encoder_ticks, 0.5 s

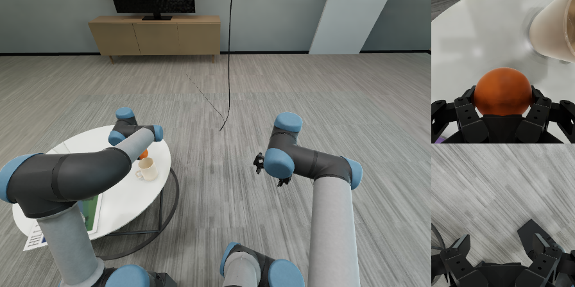R joints -204 -117 116 -88 -90 18, 323 -248 252, -1 -1 -100, -67 -74 1, 85. L joints -180 -65 92 -117 -90 105, 626 385 70, 0 0 -100, -97 25 0, 66. Camera -90 -20 881, 70 -2 -72, -3 -100 0
-275,712,3366,1046,1018,2258,85,-3,1305,3100,716,1027,3239,66

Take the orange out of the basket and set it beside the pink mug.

-275,712,3366,1046,1018,2258,85,-3,1319,3115,686,1027,3238,27
